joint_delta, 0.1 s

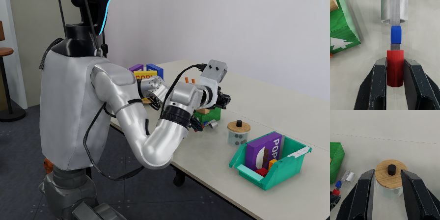R joints -8 -46 -38 -43 81 67 -21, 292 -222 167, 92 13 -36, 13 -99 -4, 24. L joints -63 -5 -42 22 -73 46 66, 322 -108 27, 64 -22 -73, -34 -94 -1, 13. Camera -430 -789 526, 61 68 -40, 75 -67 0

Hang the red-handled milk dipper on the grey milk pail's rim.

R500500500500500500500499 L490534542396425593572487
